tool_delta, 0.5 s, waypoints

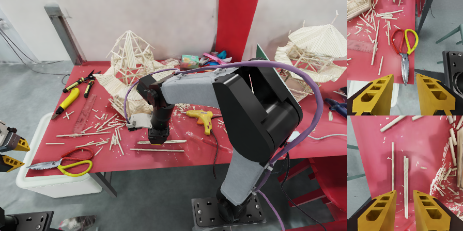R -46 542 327, -20 98 -2, -5 1 100, 27. L -434 501 226, 61 79 9, 15 -1 -99, 40. Camera 589, 3 79 62, 100 -4 0

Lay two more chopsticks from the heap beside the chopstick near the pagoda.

R459471423499500500523 L500501500500500499501
